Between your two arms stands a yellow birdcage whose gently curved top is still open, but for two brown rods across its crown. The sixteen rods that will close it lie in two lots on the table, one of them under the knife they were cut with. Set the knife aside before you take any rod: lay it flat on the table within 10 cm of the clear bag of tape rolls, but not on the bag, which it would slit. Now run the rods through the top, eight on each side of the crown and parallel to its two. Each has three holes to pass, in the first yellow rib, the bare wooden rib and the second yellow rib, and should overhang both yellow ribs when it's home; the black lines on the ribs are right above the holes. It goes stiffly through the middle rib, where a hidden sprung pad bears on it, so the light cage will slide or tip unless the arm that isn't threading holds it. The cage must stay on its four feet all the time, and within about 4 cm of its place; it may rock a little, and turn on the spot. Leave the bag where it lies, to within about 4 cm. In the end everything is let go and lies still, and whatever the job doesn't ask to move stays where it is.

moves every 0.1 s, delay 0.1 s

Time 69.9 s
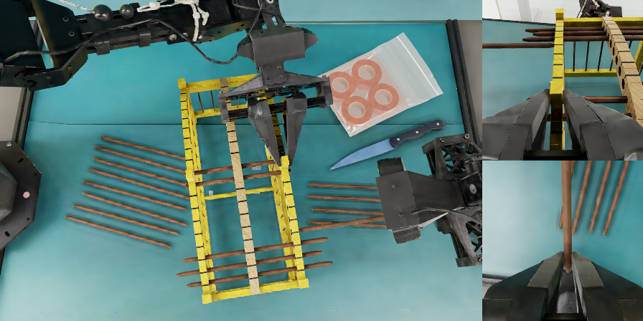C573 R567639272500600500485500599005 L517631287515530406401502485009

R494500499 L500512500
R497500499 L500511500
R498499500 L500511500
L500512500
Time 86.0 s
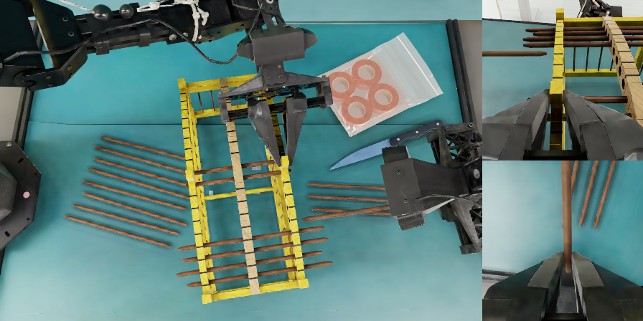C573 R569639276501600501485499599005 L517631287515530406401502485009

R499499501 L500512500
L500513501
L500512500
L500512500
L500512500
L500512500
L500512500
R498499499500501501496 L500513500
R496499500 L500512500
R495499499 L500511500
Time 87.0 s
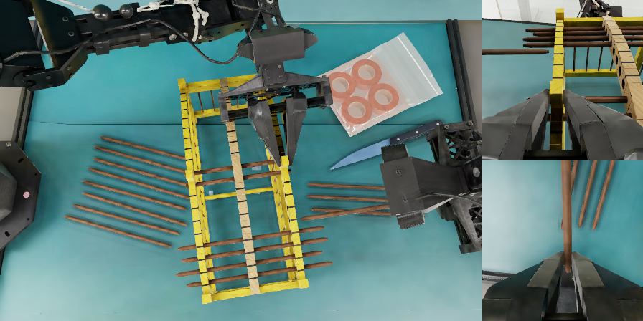C573 R568638276500600501485499599005 L517631287515530406401502485009

R494500498 L500512500
R493500498 L500512500
R493500499 L500512500
R494500499 L500512500
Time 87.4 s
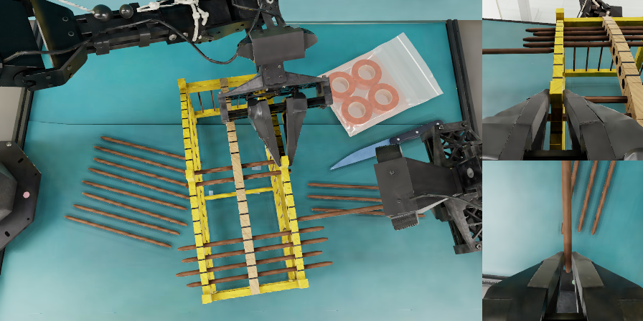C573 R566638276500600501485499599005 L517631287515530406401502485009

R494500499 L500511500
R496500499 L500512500
R499500499 L500512500
L500512500
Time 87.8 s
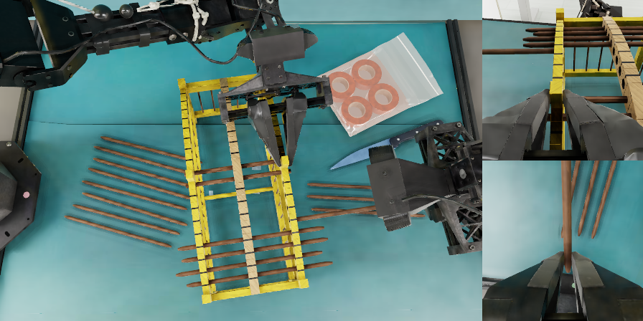C573 R565638275500600501485499599005 L517631287515530406401502485009

L500512500
L500511500
L500513500
L500512500
L500512500
L500513500
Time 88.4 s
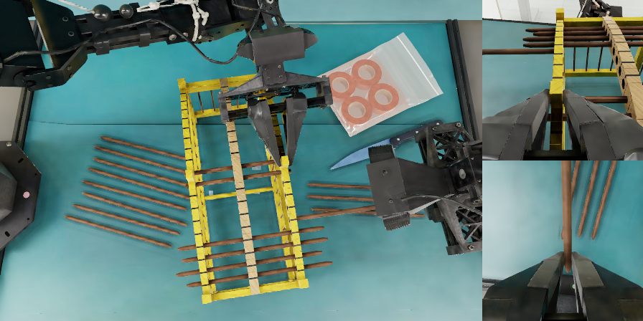C573 R565638275499600501486499599005 L517631287515530406401502485009

L500512500
L500512500
L500512501
L500511499
L500512500
R493501499 L500511500
R487501498 L500512500
R478500496 L500512500
R474499496 L500511500
R473499496 L500512500
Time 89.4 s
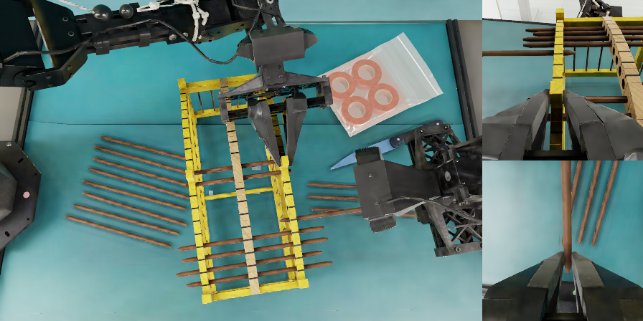C573 R560639275500600501486499599005 L517631287515530406401502485009

R473499496 L500512500
R479499497 L500512501
R484498497 L500512500
R487498498 L500511500
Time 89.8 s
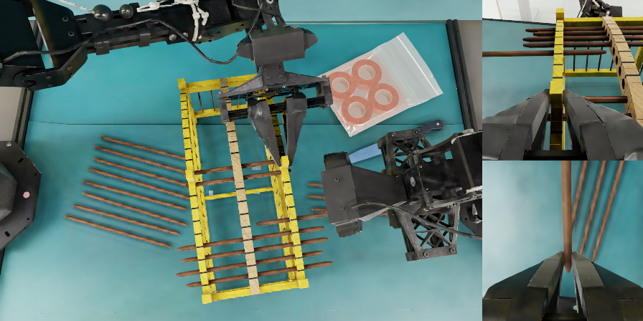C573 R553639274501600501486499599005 L517631287515530406401502485009

R488499498 L500511500
R489498498 L500513501
R490498499 L500512500
R493498499 L500512501
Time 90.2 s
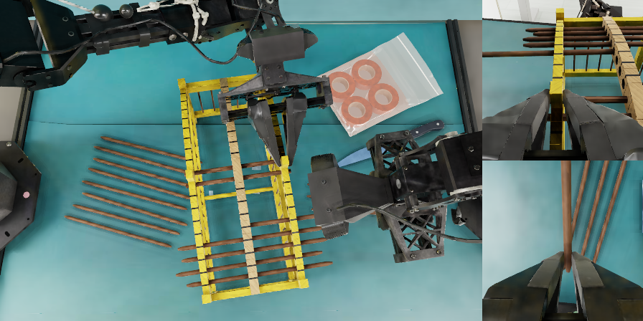C573 R549640273501600501486499599005 L517631287515530406401502485009

R496498499 L500511500
R497497500 L500512500
R497497500 L500511500
R497497500 L500512500
R497497500 L500512500
R497498499 L500511500
R497498500 L499511501
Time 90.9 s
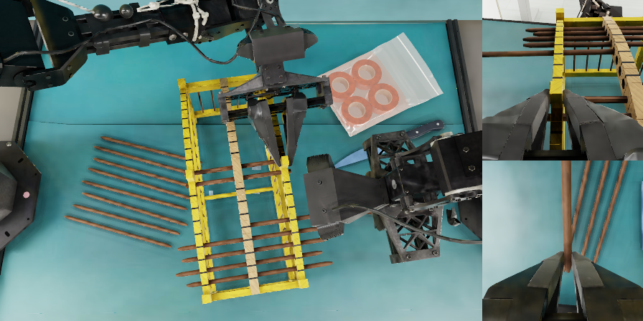C573 R548639273501600501486499599005 L517631287515530406401502485009

R498499499 L500512500
L500511500
L500512500
L500512500
L500512500
L500511501
L500511500
R494500499 L500511500
R488501498 L500512500
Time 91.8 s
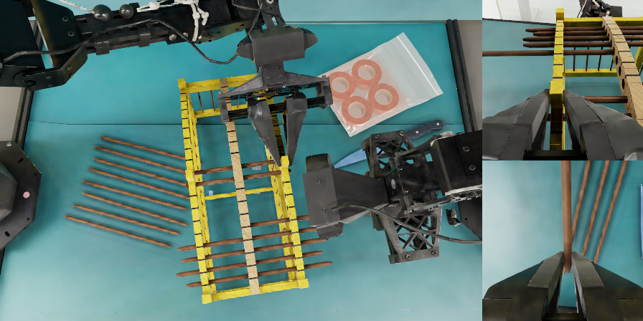C573 R548639273500600501486499599005 L517631287515530406401502485009

R481501496 L500513500
R477502496 L500511500
R477502496 L500511500
R478502496 L500512500
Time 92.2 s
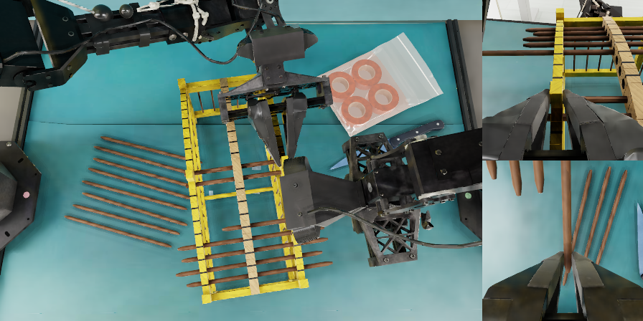C573 R540639272499600501486499599005 L517631287515530406401502485009

R483502497 L500512500
R488501498 L500512500
R491501498 L500512500
R493502499 L500512500
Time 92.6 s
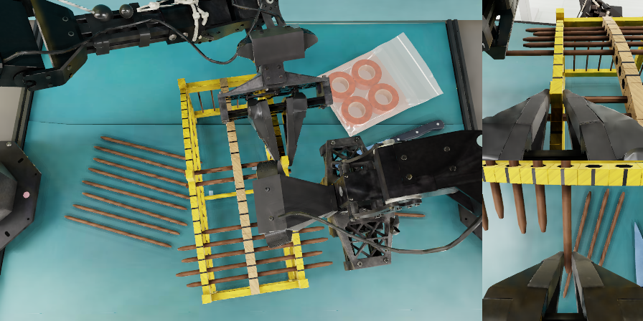C573 R534639271499600501486499599005 L517631287515530406401502485009

R494501498 L500513500
R495501499 L500512500
R498501499 L500512500
L500512500
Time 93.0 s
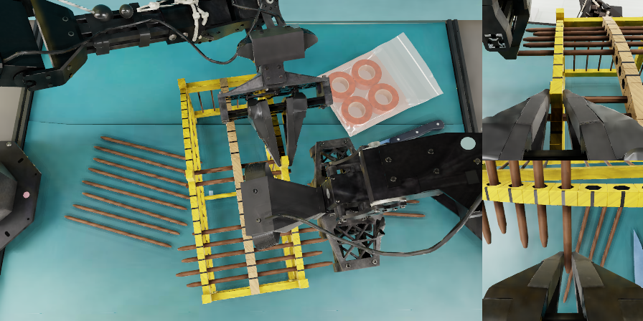C573 R531639271499600501486499599004 L517631287515530406401502485009

R502501499 L500513500
R503501500 L500511500
R503501500 L500511500
R503501500 L500512500
L500512500
R502501500 L500511500
L500512500
L500512500
L500512500
L500512500
L500512500
L500512500
R494501499 L500512500
R487501498 L500512500
R481501497 L500511500
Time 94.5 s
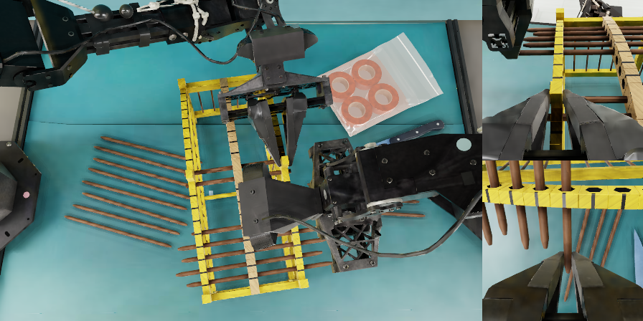C573 R531639270500600501486499599004 L517631287515530406401502485009

R479501497 L500512500
R484501498 L500511500
R490501499 L500512500
R494500499500500502514 L500512500
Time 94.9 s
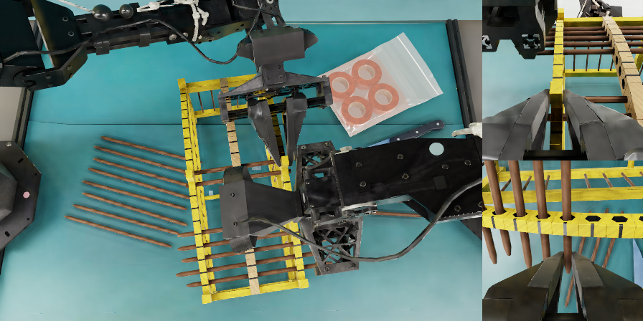C573 R526639270501600501486499599004 L517631287515530406401502485009

R495500500500500502507 L500512500
R496500500 L500512500
R497498499 L500512500
R505493501 L500512500
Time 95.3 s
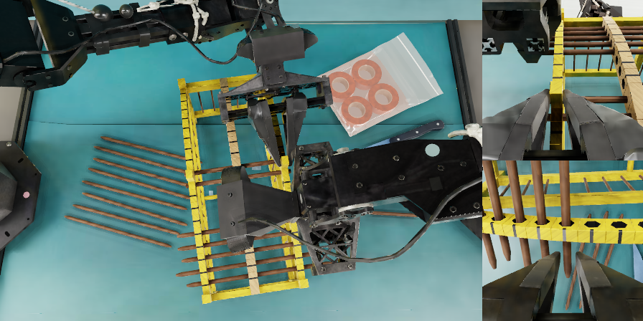C573 R525640270500600502487499599011 L517631287515530406401502485009

R512488502 L500511500
R536490505 L500512500
R556496508 L500511500
R567513509499503501500 L500511500
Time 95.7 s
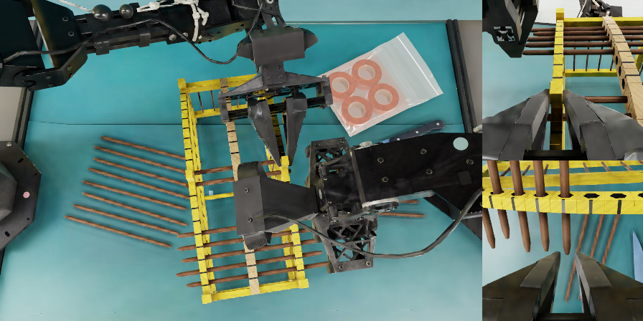C573 R532638271500600501487498599011 L517631287515530406401502485009

R570529509499507501500 L500512500
R570540509499509501500 L500511500
R570544508499509501500 L500511500
R567545507499509501505 L500511499
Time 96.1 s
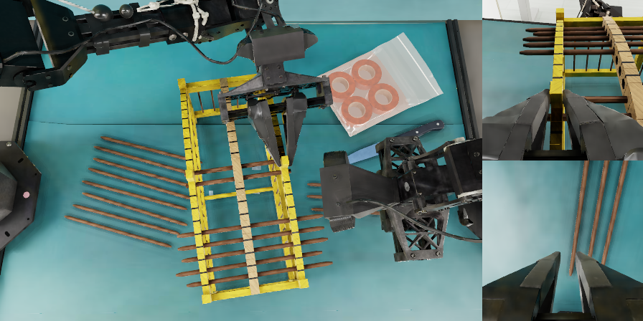C573 R555646274497600501495499600011 L517631287515530406401502485009

R566546507499508500505 L500512501
R552544505499506499500 L500511500
R541543504499505499500 L500512500
R527541502 L500513500
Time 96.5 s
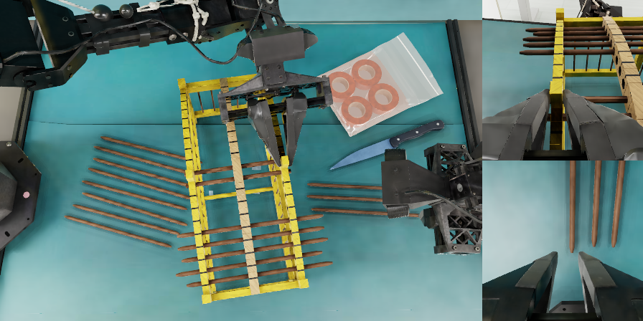C573 R574660276494600500505501600015 L517631287515530406401502485009

R518540501 L500512500
R512535500 L500512500
R510529501501500497500 L500512500
R509518501501499497500 L500512500
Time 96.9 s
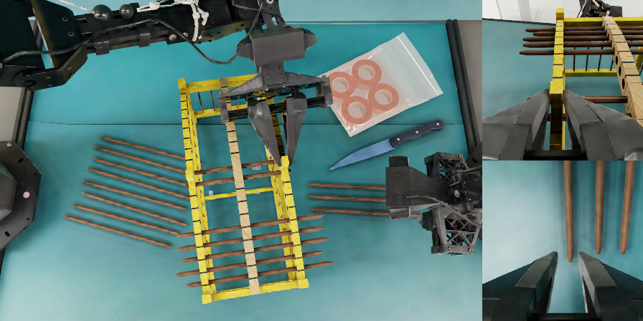C573 R578672276493600499508502600015 L517631287515530406401502485009

R509511500500499497500 L500512501
R509507500500499497500 L500512500
R509506501500499496500 L500512500
R509506501501499496500 L500512500
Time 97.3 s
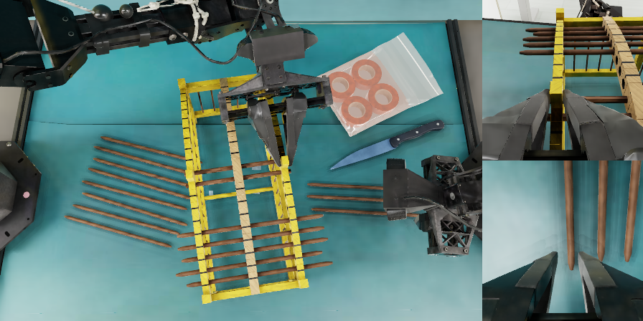C573 R578674276493600499508502600015 L517631287515530406401502485009

R509505501501499496500 L500512500
R507504501 L500512500
R505503501 L500511500
R503502500 L500512500
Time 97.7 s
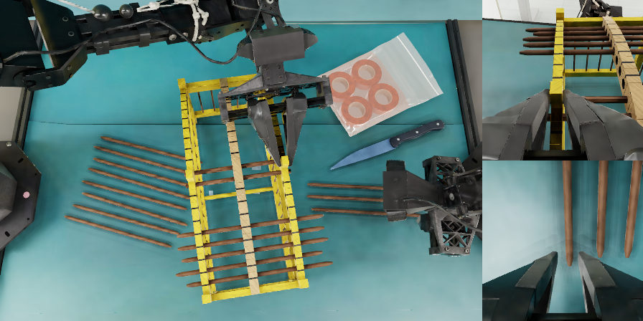C573 R580675276496600499507501600015 L517631287515530406401502485009

L500512500
L500512500
L500511500
L500511500
L500511500
L500512500
L500512500
R497503500 L500511500
R497507500500500498500 L500512500
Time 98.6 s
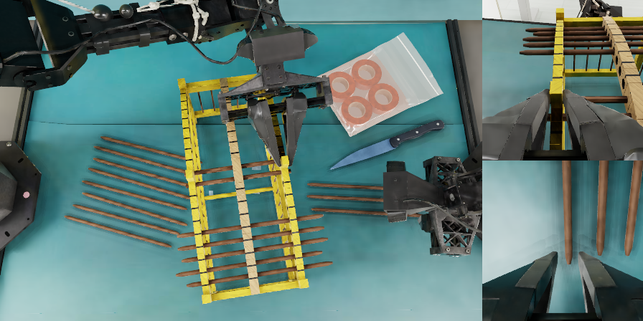C573 R580675276496600500507501600015 L517631286515530406401502485009

R496507500 L500513500
R495505500 L500512500
R493502500500501500500 L500512500
R493502500 L500511501
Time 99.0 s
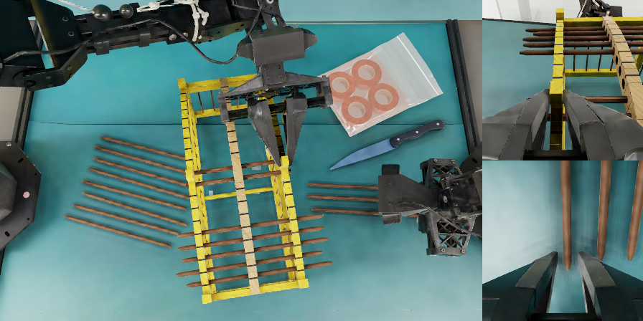C573 R581678277500600500506500600015 L517631286515530406401502485009

R500500500500500500500 L500512500
L500512500
R500495500 L500512500
R501495500 L500511500
R500496500 L500511500
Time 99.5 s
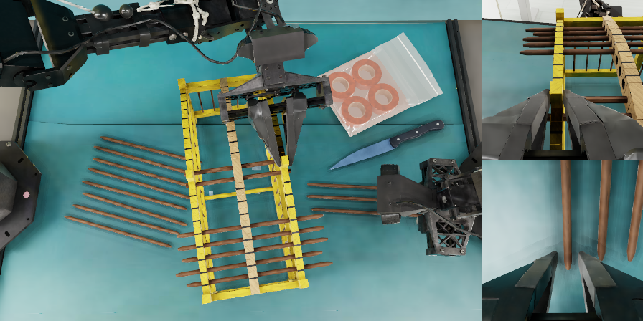C573 R581678277500600500506500600015 L517631286515530406401502485009

R498498500500500500484 L500512500
R499499500500500500484 L500512500
R498498500500500501495 L500512500
R497498500 L500511500
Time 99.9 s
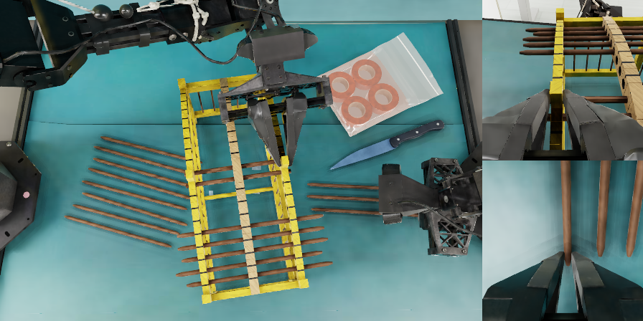C573 R581677277501600500506500600005 L517631286515530406401502485009

R498499500 L500512500
L500512500
L500512500
L500512500
L500512500
R497491500 L500511500
R496482501 L500512500
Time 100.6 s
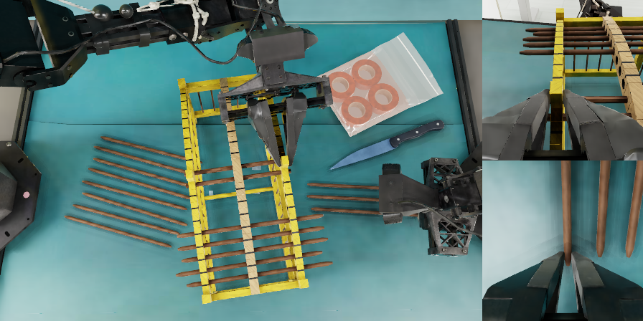C573 R581677277500600500506500600005 L517631286515530406401502485009

R493464504500499500496 L500512499
R491451506500498500496 L500512500
R489437510501493500496 L500511500
R489430512502489499496 L500512500
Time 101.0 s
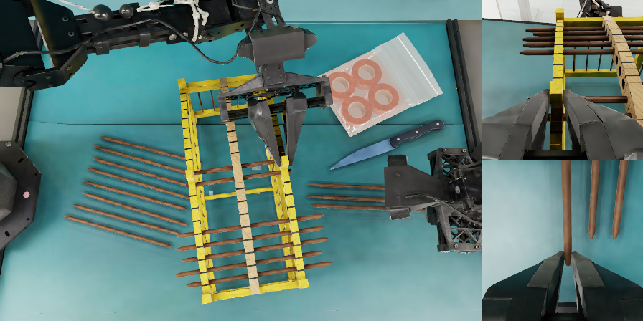C573 R579664278500600500502500600005 L517631286515530406401502485009

R489433512503488500496 L500511500
R490440511502489500496 L500511500
R485458506501493500496 L500512500
R479472501501497500496 L500512500
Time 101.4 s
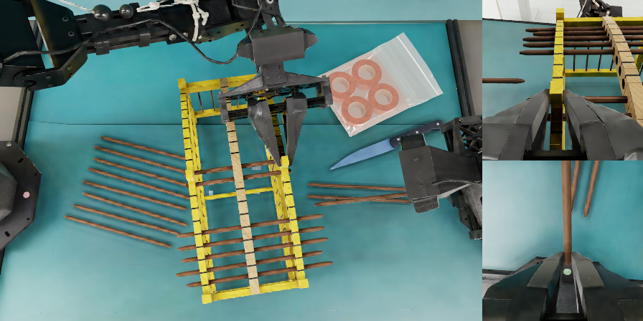C573 R575643281500600503487497599005 L517631286515530406401502485009

R479485498 L500512500
R480491497 L500513500
R487496497 L500511501
R493497498 L500511501
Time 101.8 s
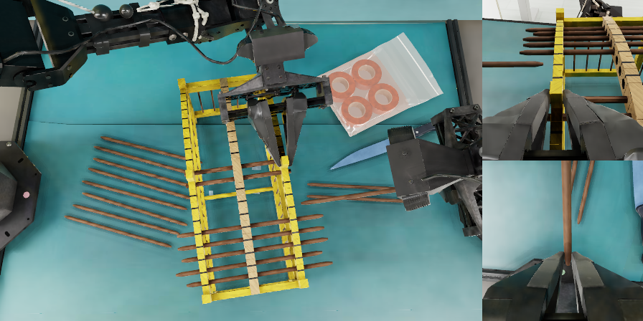C573 R570637281500600504486496599005 L517631286515530406401502485009

R496498498 L500511500
R497498499 L500512500
R497498499 L500511500
R497498499 L500512500
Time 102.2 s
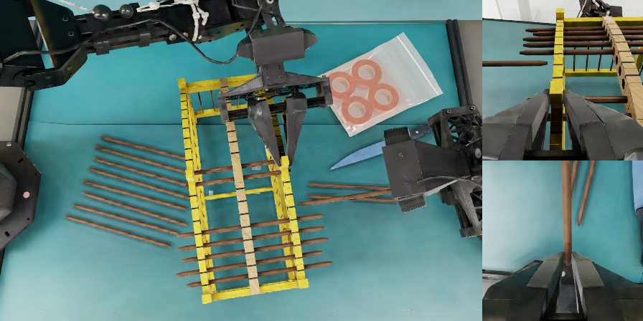C573 R569637281500600504486496599005 L517631286515530406401502485009

R498499499 L500512500
L500512501
L500511500
L500511499
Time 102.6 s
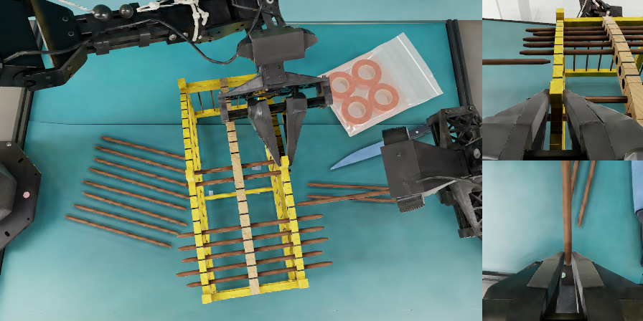C573 R568637281500600504486496599005 L517631286515530406401502485009

L500512500
L500512500
L500512500
L500512500
L500511500
L500512500
R505501500 L500512500
R508501501 L500512500
R510502501 L500512500
R509503501499499499496 L500512500
R503503500 L500511500
R499504500 L500512500
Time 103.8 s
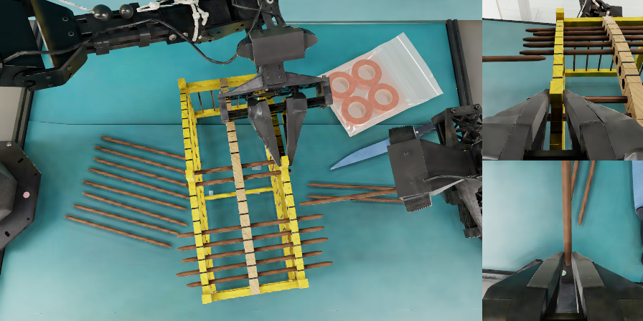C573 R569636281499600503486497599005 L517631286515530406401502485009

R499504500 L500512501
R500503500 L500511500
L500512500
L500511500
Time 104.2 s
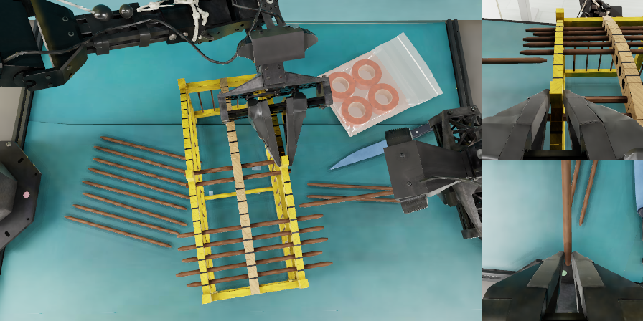C573 R569637280500600503485497599005 L517631286515530406401502485009

L500512500
L500511500
L500511500
L500511500
L499512500
L500512500
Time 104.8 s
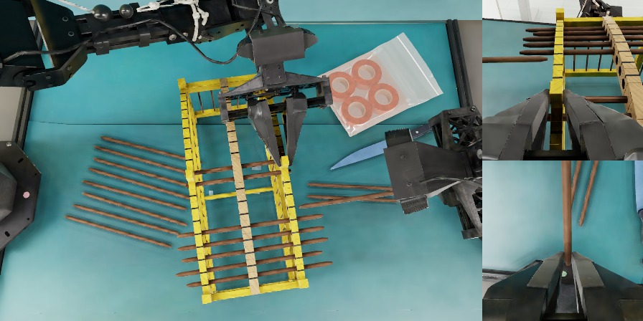C573 R569637280500600503485497599005 L517631286515530406401502485009

L500512500
L500511500
L500513500
L500512500
L500512501
L500511500
L500512500
L500511500
L500512500
L500513500
L500512500
L500512500
R499500500 L500512500
R496500499 L500511500
R494500499 L500512501
R492499499 L500512501
R491497499 L500511500
R489496499 L500511500
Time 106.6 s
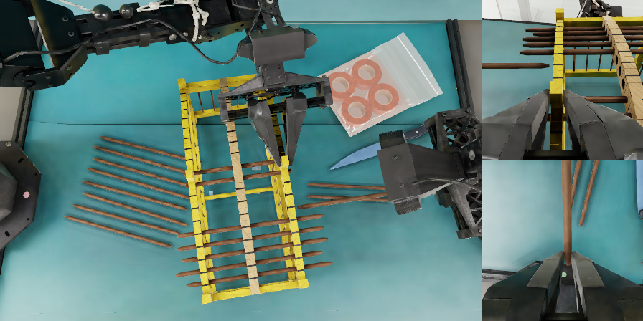C573 R569638280502600503485497599005 L517631286515530406401502485009

R490496498 L500513500
R490495498 L500512500
R491495499 L500513500
R492495499 L500512500
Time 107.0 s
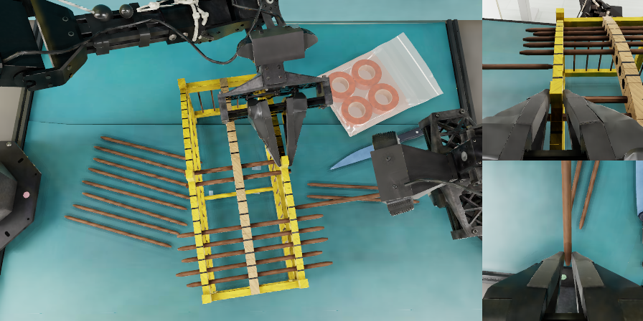C573 R567639280502600503485497599005 L517631286515530406401502485009

R492494498 L500512501
R492494498500501503495 L500512500
R492494499 L500512500
R492494498500501503495 L500512500
R493495499500501503496 L500511500
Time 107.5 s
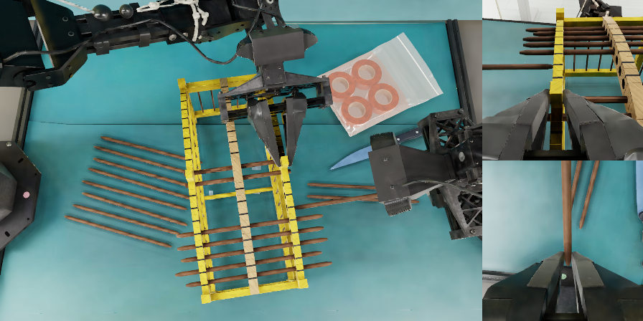C573 R567639280503600503485498599005 L517631286515530406401502485009

R493495499500501503495 L501512500
R493494499500501503496 L500512500
R493495499500500503496 L501512500
R494496499 L501512501
R494496499500500503496 L501512501
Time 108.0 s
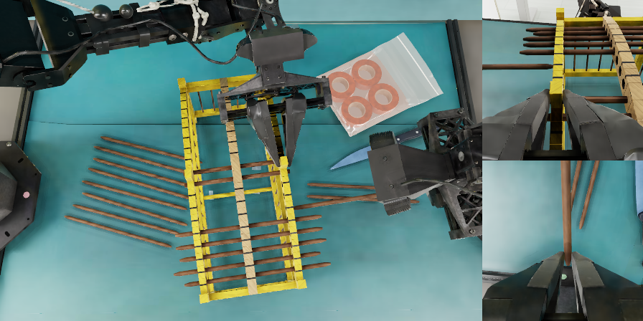C573 R567638280503600503485497599005 L516631286514531406401502485009

R494496499 L501512501
R494496499500500503496 L501512501
R494496499 L501512501
R494496500500501503496 L501511501
R495496499 L501511501
R494496499 L501512501
R494496499500500503496 L501512500
R494496499 L501512501
R495496499500500503496 L501512501
R495496499 L501512501
R497496499 L501512501
R499497500 L500512501
R502496500 L500512501
R505498500 L500512500
R507499501 L500512501
R509501501 L500512501
R509502501 L500512501
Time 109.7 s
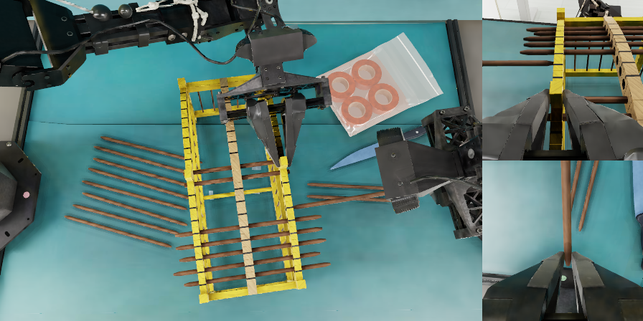C573 R567637280499600503485497599005 L516631286515531406401502485009

R507503501 L501512501
R507503501 L500512501
R506503501 L500512500
R506504500 L501512501
R506503500 L500511501
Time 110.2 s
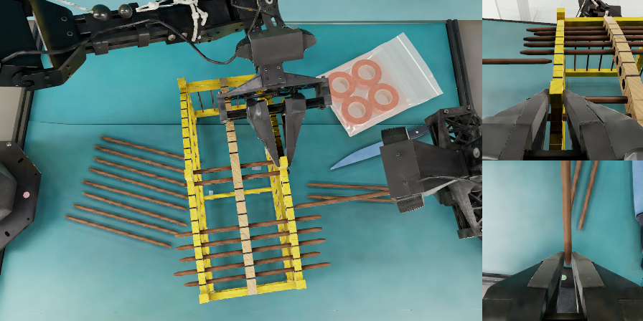C573 R568636280499600503485497599005 L516631286515531406401502485009

R505502501 L500511500
R503501500 L500512501
R502501500 L501512501
L500512501
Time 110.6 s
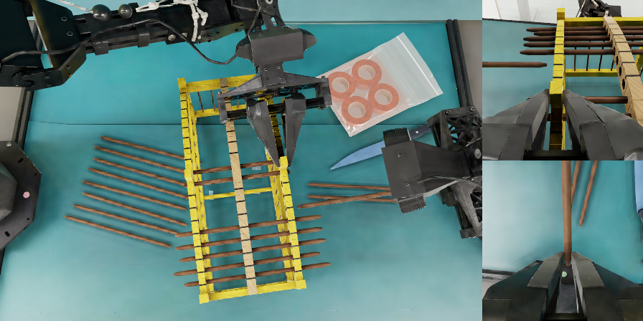C573 R569637280500600503485497599005 L516631286515531406401502485009

L500512501
L501512501
L500512501
L500512500
L500511501
L500512500
R498499500 L500512501
R497498499500500501496 L501512501
R495497499 L500511500
R493496499500500502496 L500512501
R491496499 L500511501
R490496499 L500511501
R489496498 L500512501
R489497498 L500512501
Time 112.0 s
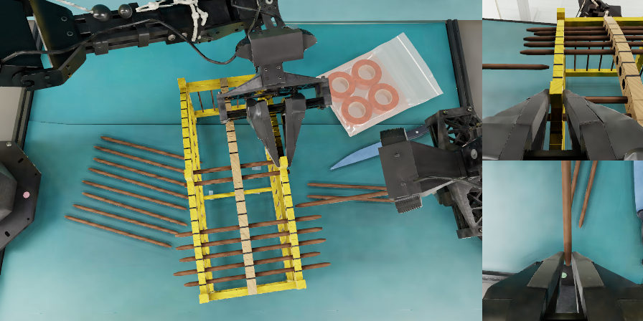C573 R568637280500600503486497599005 L516631286515531406401502485009

R489496498 L500512501
R489496498 L500512501
R491496498 L500512501
R491496498 L500512501
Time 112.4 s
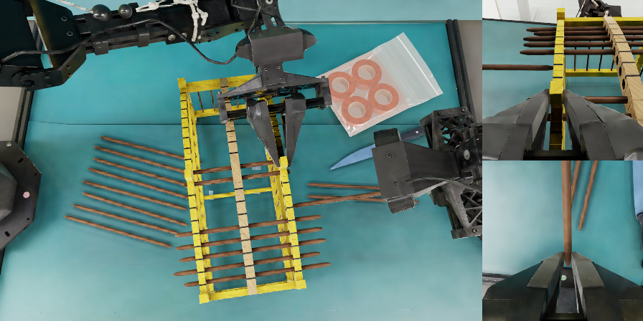C573 R567637280501600503486497599005 L516631286515531406401502485009

R491495498499499503496 L501512501
R491494498500499504496 L500512501
R491494498500499504496 L500512501
R492494498500499503496 L500512501
R492495498500499503496 L500512500
R492495498500500503496 L501511501
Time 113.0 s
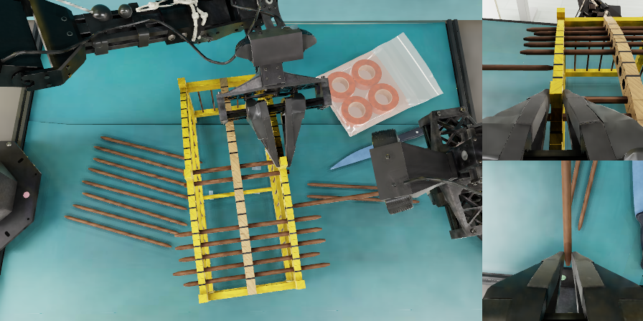C573 R566637280502600503486497599005 L516631286514531406401502485009

R492495498499500503496 L501511501
R493495498499500503496 L501512501
R493495498499499503496 L501511502
R493495498499500503496 L501512502
R493496498500500503496 L501511502
R493495499500500504496 L501511502
R494496499500500503496 L501512501
R493496499500500503496 L501512502
R493496499500500503496 L502512502
R494496499500500503496 L501511502
R494496499500499503496 L501513502
R494496499500500503496 L501512502
R494497499 L501512502
R494496499500500503496 L501512502
R494496499500500503496 L502511502
R494496499500500503496 L502511502
R496496499500500503496 L501511502
R499496500500500503496 L500512501
R502497500 L500512501
R505497500 L500512501
R507499500 L500511502
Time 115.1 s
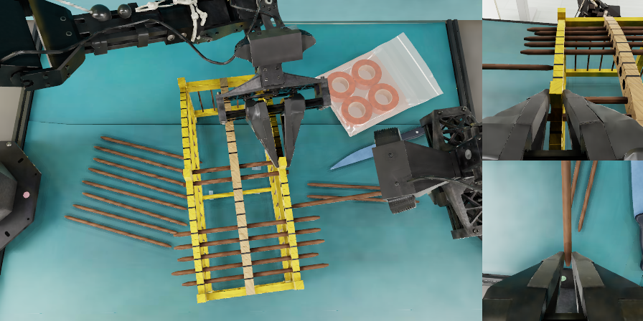C573 R566636280499600503486497599005 L516631286514531406401502485009

R509501501 L500512501
R509503501 L500512502
R508504501 L500511501
R507505501 L500511502
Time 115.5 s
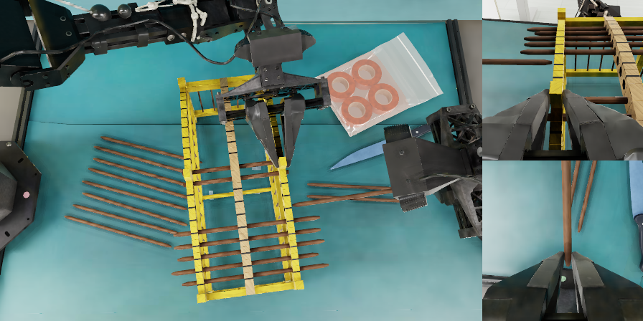C573 R567635280497600503486496599005 L516631286515531406401502485009

R506504501 L500512501
R506504501 L500512501
R506504500 L500511501
R504503500 L500511502
R503502500 L500512501
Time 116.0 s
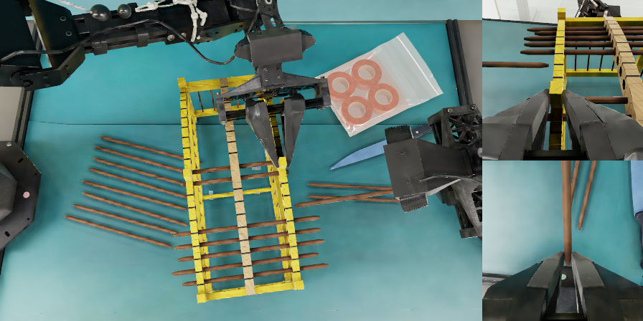C573 R568636280498600503486497599005 L516631286515531406401502485009

L500512502
L500512502
L501512502
L500511501
L500512501
R499499500500499500496 L500512501
R497498499500498501496 L500512502
R494497499 L500512502
R492497499 L500512502
R489497499 L500512502
R487496499 L500512501
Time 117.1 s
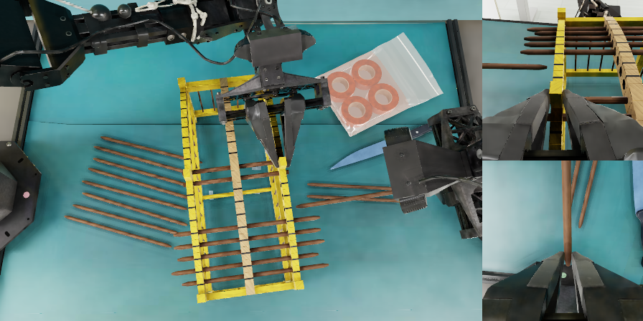C573 R568636280499600503486497599005 L516631286515531406401502485009

R487496498 L500512501
R488496498 L501512501
R490496499 L500512502
R491496499 L500511502
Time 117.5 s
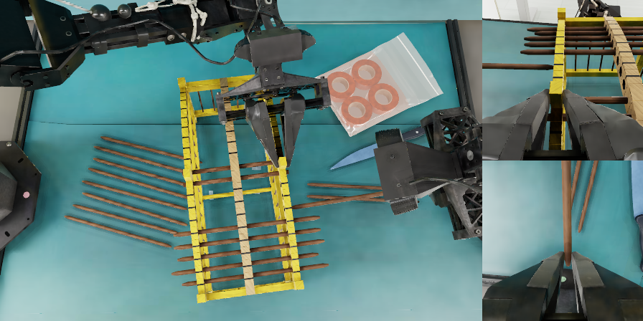C573 R566637280499600503485496599005 L516631286515531406401502485009

R492495499499499503496 L500512501
R492495499499499503496 L500511502
R492495500499499503496 L500512502
R492495499499499503496 L500512502
R492495499500499503495 L500512501
